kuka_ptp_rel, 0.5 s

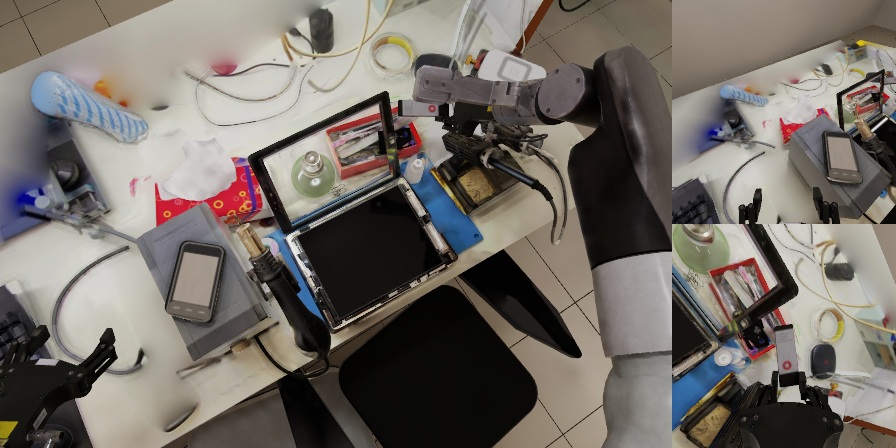R joints 77 57 -83 -38 21 -3 57, 596 -506 119, 51 20 -84, 82 -43 39, 28. L joints -107 50 104 -134 -135 14 62, 405 72 242, 66 -26 -71, -36 -93 0, 69. Camera 325 -200 756, 22 -11 -97, -32 -95 3

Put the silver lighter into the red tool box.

R: PTP_REL {A1 -1.63, A2 -1.39, A3 -0.38, A4 0.90, A5 -0.57, A6 -6.75, A7 -0.88}
R: GRIP(11.6)
L: GRIP(69.4)
